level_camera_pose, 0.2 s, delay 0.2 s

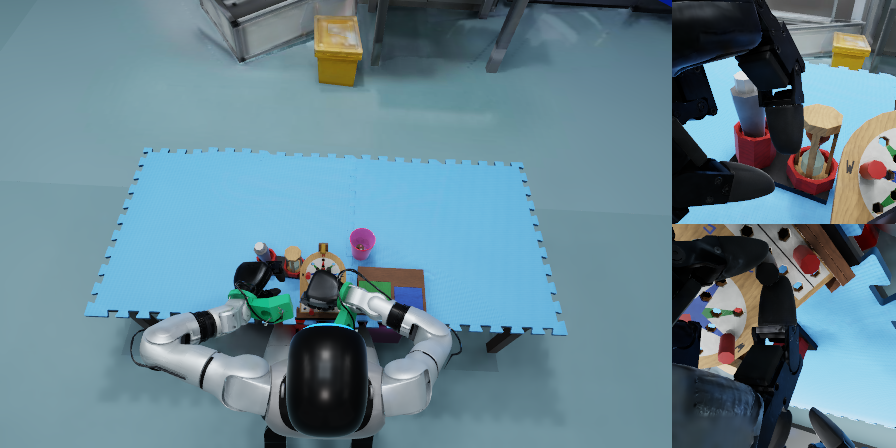R -20 1032 382, -5 98 17, -99 -7 10, 11, tips 8 78 123, 4 98 117, -42 46 51. L -124 976 416, 46 87 16, -29 32 -90, 18, tips -4 -76 127, -5 -101 122, -46 -48 60. Camera 1105, 2 85 52, 100 -2 0
R495758346495598517401493510011t500500500i500500500m500500500 L469744354546587516471532410018t500500500i500500500m500500500

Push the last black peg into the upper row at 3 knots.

R495758345495598518401493509000 L469745354546587515471531409024t500499500i500501500
